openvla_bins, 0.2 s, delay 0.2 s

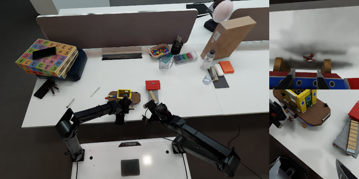R 88 137 913, -47 -14 87, 76 -56 32, 87. L -86 129 1005, 3 9 100, -100 -2 3, 32. Camera 981, -1 -50 -87

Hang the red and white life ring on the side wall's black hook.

128 128 128 128 128 128 255 128 128 135 128 128 128 90
